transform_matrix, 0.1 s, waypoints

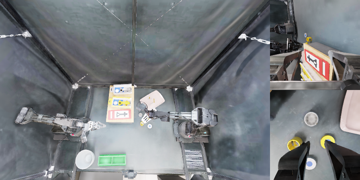R 105 -119 70, 19 22 -96, 71 -70 -2, 26. L -6 222 179, 0 -81 -58, 0 58 -81, 62. Camera -164 1 1135, 44 -2 -90, 1 -100 3
right matrix: 0.678 0.710 0.192 0.105 0.675 -0.704 0.221 -0.119 0.292 -0.020 -0.956 0.070; gripper: 0.026
left matrix: -1.000 -0.004 0.003 -0.006 -0.005 0.581 -0.814 0.222 0.001 -0.814 -0.581 0.179; gripper: 0.062

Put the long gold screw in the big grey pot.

right matrix: 0.823 0.542 0.171 0.152 0.526 -0.840 0.131 -0.145 0.214 -0.018 -0.977 0.067; gripper: 0.028
left matrix: -1.000 0.002 -0.002 -0.007 0.002 0.583 -0.812 0.222 -0.001 -0.812 -0.583 0.178
